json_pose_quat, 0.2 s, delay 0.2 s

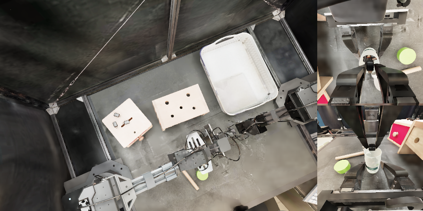R -6 69 38, -2 97 -25, 100 2 0, 46. L -9 76 102, 0 -13 -99, -100 3 0, 14. Camera 77 207 1058, 15 -7 -99, -40 -92 0
{"right": {"position": [-0.006, 0.069, 0.038], "rotation": [0.438, -0.554, -0.563, -0.428], "gripper": 0.046}, "left": {"position": [-0.009, 0.076, 0.102], "rotation": [0.048, 0.695, -0.715, 0.047], "gripper": 0.014}}

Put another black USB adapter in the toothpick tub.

{"right": {"position": [-0.006, 0.067, 0.035], "rotation": [0.433, -0.559, -0.566, -0.425], "gripper": 0.001}, "left": {"position": [-0.011, 0.074, 0.092], "rotation": [0.049, 0.694, -0.717, 0.050], "gripper": 0.000}}
